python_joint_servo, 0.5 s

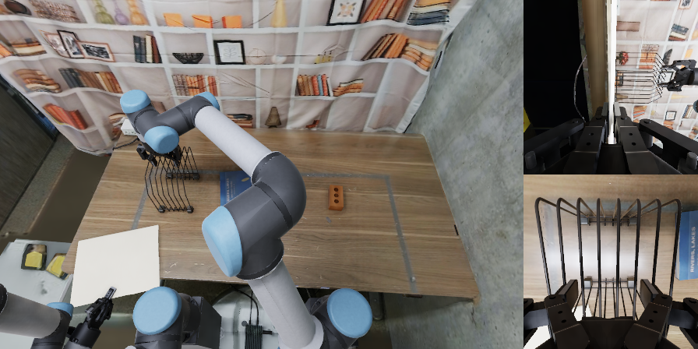R joints -139 -54 63 -99 -90 41, 473 326 217, 0 0 -100, -1 -100 0, 67. L joints -86 -49 131 -82 -157 90, 77 494 6, 95 -32 0, 0 0 100, 4. Camera -112 -31 1023, 56 1 -83, 1 -100 -1
right.servo_j([-2.434, -0.950, 1.102, -1.722, -1.570, 0.710])
right.gripper.move(0.067)
left.servo_j([-1.501, -0.851, 2.286, -1.438, -2.744, 1.571])
left.gripper.move(0.004)

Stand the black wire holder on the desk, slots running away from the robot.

right.servo_j([-2.436, -0.952, 1.081, -1.698, -1.570, 0.709])
right.gripper.move(0.066)
left.gripper.move(0.000)
